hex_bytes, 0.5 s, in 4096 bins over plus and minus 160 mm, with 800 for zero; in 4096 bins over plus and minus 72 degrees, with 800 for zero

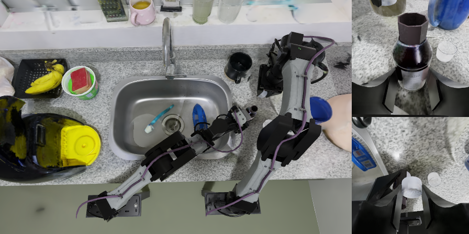R 339 712 340, 5 99 16, 98 -2 -19, 32. L 301 805 277, 88 -1 48, 48 0 -88, 47. Camera 1001, -1 95 32, 100 1 0

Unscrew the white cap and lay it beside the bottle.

7877F1A967F07948BEFFF7DC7FE801800800800F92
